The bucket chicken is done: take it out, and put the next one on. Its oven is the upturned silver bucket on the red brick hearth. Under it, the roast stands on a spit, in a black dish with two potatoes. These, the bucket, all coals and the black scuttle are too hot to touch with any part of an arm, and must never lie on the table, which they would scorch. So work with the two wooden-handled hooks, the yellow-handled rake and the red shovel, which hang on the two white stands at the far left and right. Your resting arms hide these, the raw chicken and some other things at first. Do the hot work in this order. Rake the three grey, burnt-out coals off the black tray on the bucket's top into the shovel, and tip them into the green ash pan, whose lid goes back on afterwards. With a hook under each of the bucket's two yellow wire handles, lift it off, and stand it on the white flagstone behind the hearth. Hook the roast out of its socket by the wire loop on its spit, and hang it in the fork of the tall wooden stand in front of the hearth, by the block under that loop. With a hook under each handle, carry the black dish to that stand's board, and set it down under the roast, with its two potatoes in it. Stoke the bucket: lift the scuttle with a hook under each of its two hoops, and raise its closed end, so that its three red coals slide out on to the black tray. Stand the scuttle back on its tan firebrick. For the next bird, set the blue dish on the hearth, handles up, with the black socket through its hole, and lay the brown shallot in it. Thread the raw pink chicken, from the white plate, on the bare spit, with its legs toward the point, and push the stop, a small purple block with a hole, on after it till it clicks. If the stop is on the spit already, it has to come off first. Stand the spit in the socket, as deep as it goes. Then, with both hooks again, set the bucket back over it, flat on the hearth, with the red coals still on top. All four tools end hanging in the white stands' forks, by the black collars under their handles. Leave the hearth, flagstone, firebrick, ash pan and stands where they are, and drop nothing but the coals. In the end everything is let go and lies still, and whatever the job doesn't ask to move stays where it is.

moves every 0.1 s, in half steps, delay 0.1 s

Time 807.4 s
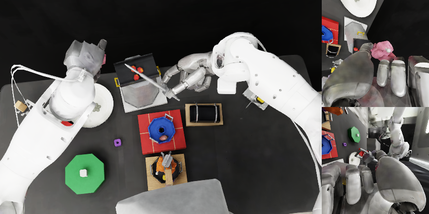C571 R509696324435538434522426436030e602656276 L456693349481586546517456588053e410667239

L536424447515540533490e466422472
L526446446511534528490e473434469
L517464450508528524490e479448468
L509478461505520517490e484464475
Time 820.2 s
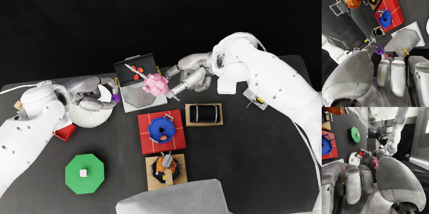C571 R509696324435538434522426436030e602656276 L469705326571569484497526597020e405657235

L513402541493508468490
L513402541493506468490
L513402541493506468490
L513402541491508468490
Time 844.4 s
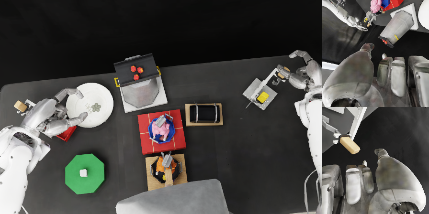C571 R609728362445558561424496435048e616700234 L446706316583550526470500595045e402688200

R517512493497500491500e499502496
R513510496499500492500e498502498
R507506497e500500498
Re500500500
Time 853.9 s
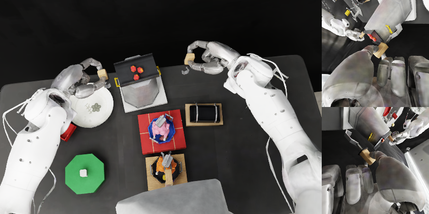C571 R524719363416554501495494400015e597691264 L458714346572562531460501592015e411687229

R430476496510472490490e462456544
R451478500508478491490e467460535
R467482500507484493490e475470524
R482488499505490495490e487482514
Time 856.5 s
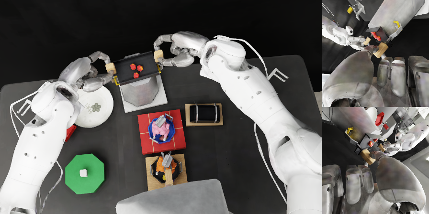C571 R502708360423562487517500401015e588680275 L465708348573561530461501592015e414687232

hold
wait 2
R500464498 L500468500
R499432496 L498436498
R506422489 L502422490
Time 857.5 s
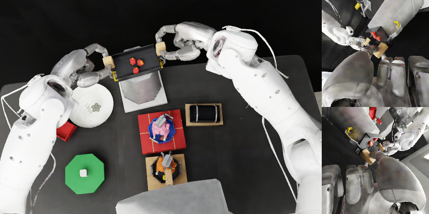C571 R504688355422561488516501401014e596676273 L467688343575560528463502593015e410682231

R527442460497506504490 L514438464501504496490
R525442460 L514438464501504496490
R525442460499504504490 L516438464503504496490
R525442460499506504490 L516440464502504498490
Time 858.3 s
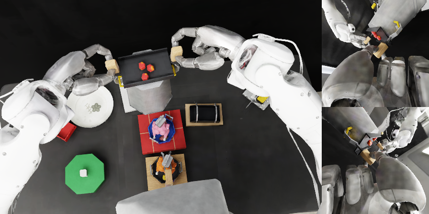C571 R514665338418557491510499401014e612674265 L474665328579556524469503595015e403674226

R514488480 L509488483
R514494480 L509492481500502498490e486480487
R514496478500504500490e527480482 L510494479e484476485
R512498476e530478481 L508492479502502500490
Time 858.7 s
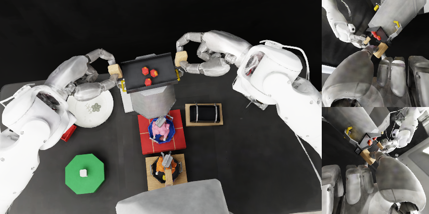C571 R517663332418557493508499400014e617672261 L476663324580556523470503595015e401672224

R511496482 L507496483
R511500482500502500490 L509500483
R514500478500504500490 L509500481500502500490
R514500476 L510500479e488478488
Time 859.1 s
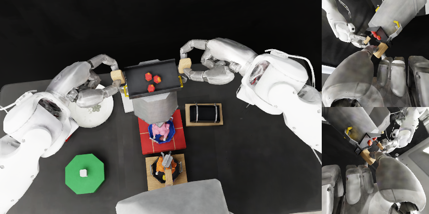C571 R519663327418556495506499400014e622669257 L478663320580556522472503596015e400670222

R511500482 L509500483500502500490e488474488
R511504482500504500490e524478480 L507496485502502500490
R514506478e527474476 L509502481500504500490
R516502478500504500490 L512504480
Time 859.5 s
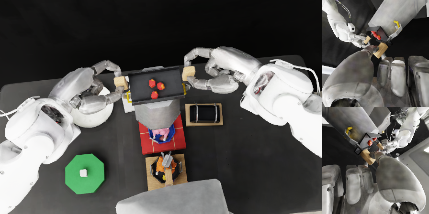C571 R521663323418556496505499400014e625667254 L480663316580556520474502596015e398667220

R511504484 L509504483
R509510485 L506510487e492484488
R509518483500502498490 L506518487500502500490e492484486
R509522483 L507516485
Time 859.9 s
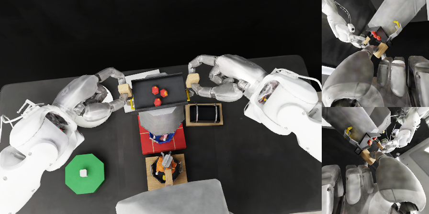C571 R523665319418557497503499400014e629665250 L482665313580556519475503597015e397666218

R508516489500502498490 L506514489
R505520495e510486488 L503518494
R503526496e508488491 L503524496502502502490
R503524496 L503528496
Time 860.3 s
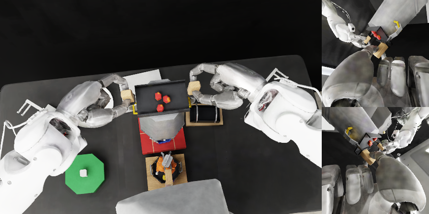C571 R524669317418557497503499400014e631663247 L483669310580556518476503597015e396665216

R502522498502502498490 L502522498
R502524500 L502522500e498490498
R500528500 L500526500500500502490e498490498
R500528500 L500524502
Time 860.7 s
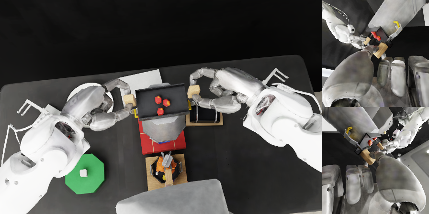C571 R524674316418558498502500400014e632663246 L484675310580557518477502597015e396665216

R500522502 L500522502
R500524502500500498490 L500522500
R500528500 L500526500
R500528500 L502530502500498502490
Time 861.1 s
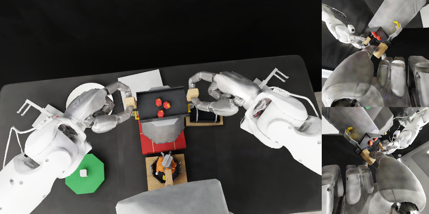C571 R524680316419559498502499400014e632664245 L484680310580558518477502597015e396666215

R500522502500500498490 L502522502
R500524502 L500522500
R498528500 L500526500
R498530500500502498490 L500530500500500502490
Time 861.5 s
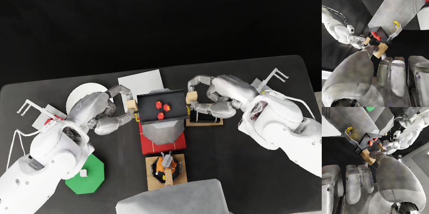C571 R524685316419559498502500400014e631665245 L484685310579558518476502597015e397667215

R500522500 L500522502
R500522502 L502522502
R500526502 L502526500e499496504
R500530500500500498490 L502530500500500502490e499496504
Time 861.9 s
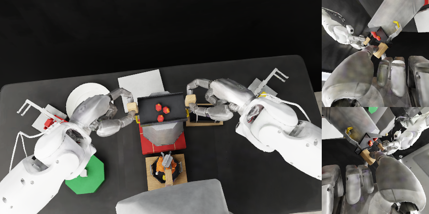C571 R524690316420560499501500400014e631667245 L484691310578559518476502597015e397668215

R498524500 L500518502
R500524500 L500522500
R500526500 L500526500
R500528500500500498490 L502528500500500502490
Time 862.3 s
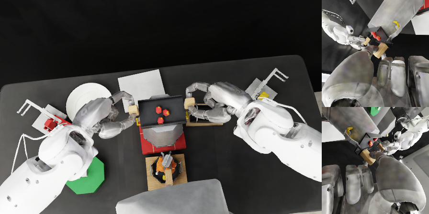C571 R524696316420560499501499400014e631668245 L484696310578560518476502597015e397669216

R498522502 L502522502
R498524502 L502524502
R500528500500500498490 L500526500
R500528500 L502528498500500502490
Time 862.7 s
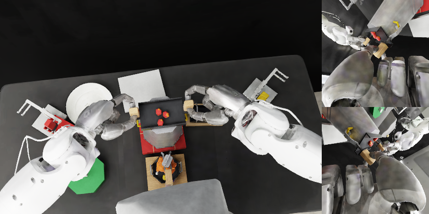C571 R524701316421561499501500400014e630670245 L484701310577561518476502597015e398670216

R500522500 L502522500
R500522500 L500520502
R500522500 L500522502
R502524500 L496524499
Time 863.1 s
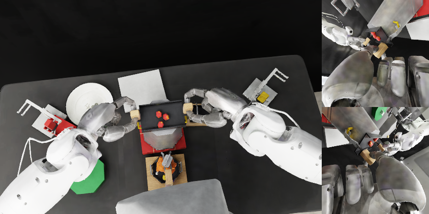C571 R523706316421562498502499400014e629672245 L485707310577561518476502597015e398671216

R506528501 L494526499
R504522501 L494520499
R514508502 L486506498
R524498504 L476498496
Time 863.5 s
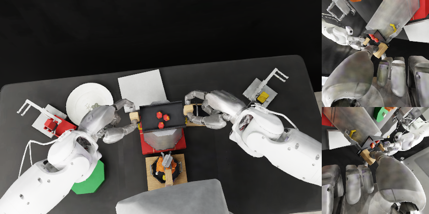C571 R525710316421561499502500400014e630672245 L483710310577561518476502597015e398672215

R528498503 L470496497
R526498503 L474496497
R526454503 L474454495
R528412503 L472412495
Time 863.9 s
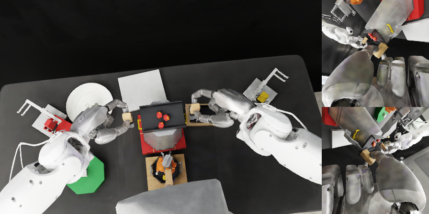C571 R530707317421561498502500400014e631669243 L478707309577561518476502597015e397670213

R517442505 L482440499
R506488503 L494486501
hold
hold
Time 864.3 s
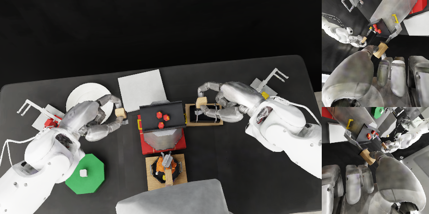C571 R532698318421561499502500400014e634665241 L475698309577561518476502597015e395666210

hold
L495502503e500502500
L478502519502494500490e500508498
L453504534502486498490e503514494
L429508546503478496490e504520490
L405514554503472496490e504526487
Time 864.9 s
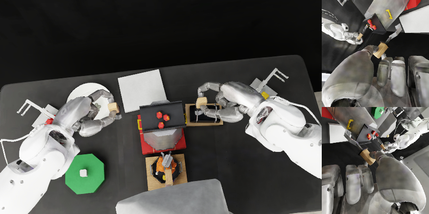C571 R532698318421561499501500400014e634665241 L468698314576560525469501595015e395668209

L382522557503466496490e505530483
L361530551503462496490e506532479
L343536537500458498490e507532473
L329544523498456498490e508530469
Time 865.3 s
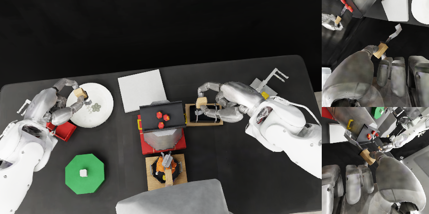C571 R532698318421561499502500400014e634665241 L441702326568558545445500583015e396674205

L320552505496456499490e508526469
L324554487496458499490e506524467
L332552473494460501490e506520467
L348550461494464501490e506516468
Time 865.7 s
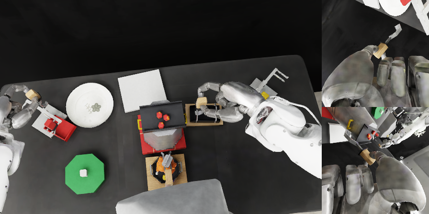C571 R532698318421561499502500400014e634665241 L403712326551559563421501562015e398680198

L373542457496470501490e505512472
L407532463496478501490e503508480
L447518477496486501490e502504488
L481508491e501502496
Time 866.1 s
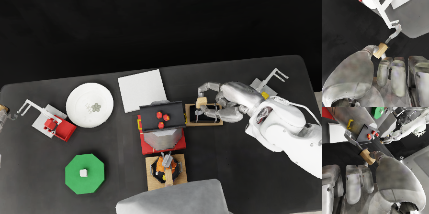C571 R532698318421561499502500400014e634665241 L379719319537561570411502545015e399682193

L496502499
hold
hold
hold
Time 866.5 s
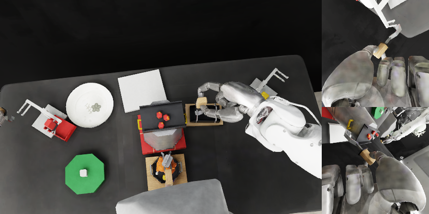C571 R532698318421561499502500400014e634665241 L378720318535562570410503543015e399682193

hold
R506500509502502498490e500502498
R527504533502510500490e501508496
R554508564502522502490e499516494
R584516590501532504490e498524489
R616526604501540504490e499530484
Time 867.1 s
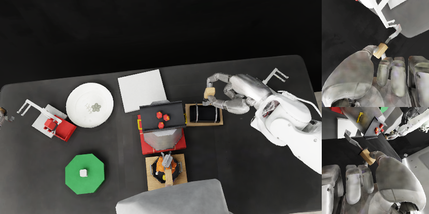C571 R544699331421561512486502401014e633668239 L378720318535562570410502543015e399682193

R644536603501546504490e498534477
R673548591500550502490e499536471
R694558573496552501490e500534465
R706564550496554501490e500530464
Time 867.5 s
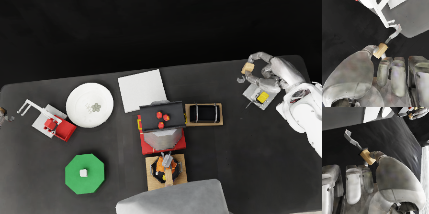C571 R575706349428559537456502410014e633674235 L378720318535562570410502543015e399682193

R701564523494550499490e500524464
R679556501494542497490e502518466
R639544492494532497490e501512474
R583528490496520497490e501508484
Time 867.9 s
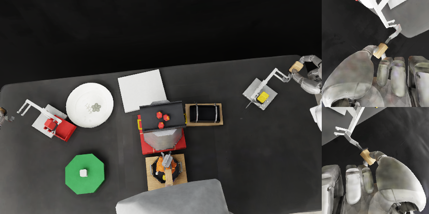C571 R615718353445561557428500430014e633678228 L378720318535562570410502543015e399682193

R529510495500508500490e499504494
R504502499
hold
hold
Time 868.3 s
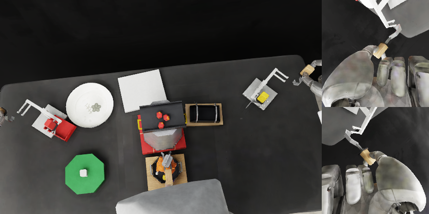C571 R622720352449562559424500435014e633680227 L378720318535562570410502543015e399682193

hold
R500510500 L500510500
R500520500 L502520500
R498524502 L502524500
R498524502502498500490 L502524500
R500524502 L502524500
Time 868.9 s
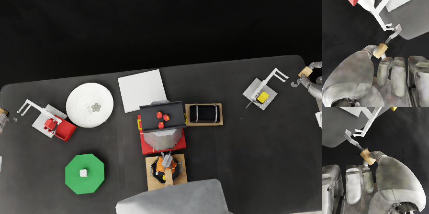C571 R622725352448562559425500434014e632682227 L378725318535562570410503543015e400684194

R500524502 L502522502
R498522502 L500522502
R498522500 L500522502
R498524500 L502522502
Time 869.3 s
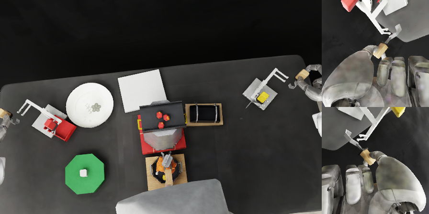C571 R622729352448561559425500434014e630685228 L378729318535562570410503543015e401686195

R498524502502498500490 L502522502500500502490
R495522503 L504522503
R495522505 L505522505
R490520508 L506520511
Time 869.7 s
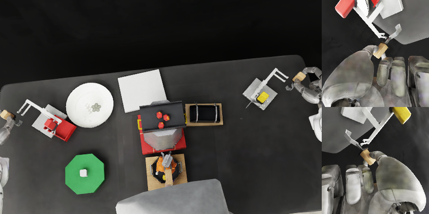C571 R621735352447561559425500434014e628688229 L378734318535563570410502543015e403689196

R488518510 L508518514
R485514514 L511514516
R483512515 L511512518
R483506515 L511506520
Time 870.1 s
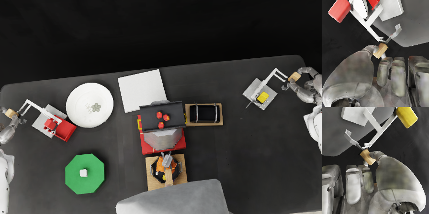C571 R618739355447561559425500434014e625691232 L380738322535563570410502543015e405692200

R483502515 L513500520
R481500517 L514500523
R481500517 L514500523
R481500517 L513500520
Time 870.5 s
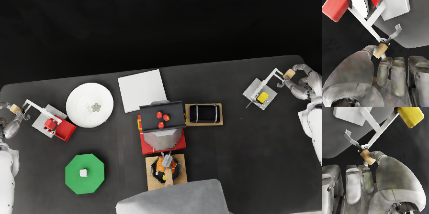C571 R615739358447561560425500434014e623692234 L383739326535563570410502543015e406694203

R481502517 L513500520
R488508510 L508508514
R495514503 L503514505
R498510500500500500535 L502510500500500500534
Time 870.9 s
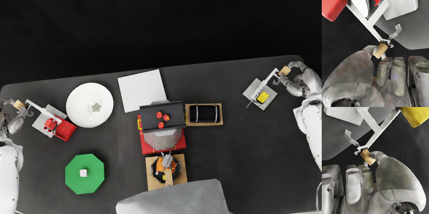C571 R612740360447561559425500434014e621694237 L385740329535563570410502543015e408695206

R500502500502500500535 L500502500500500500534
R500500500500500500527 L500500500500500500526
R500500500500500500505 L500500500500500500505
hold
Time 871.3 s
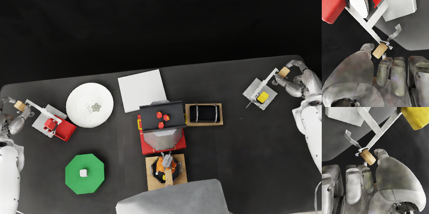C571 R612741360447560560425500434044e621694237 L385741329535563570410502543044e408695206

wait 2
R500462500 L500462500
R500426500 L500424500
R504412501 L496410499
R502414500 L498414500
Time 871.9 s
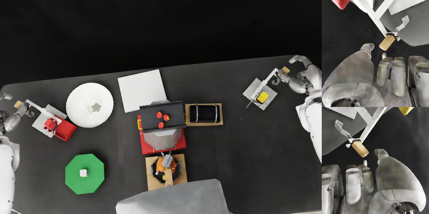C571 R612731361447560560425500434044e624691235 L385730329535563570410502543044e405692204

R502452498 L498450500
R500490498 L498486500
hold
hold
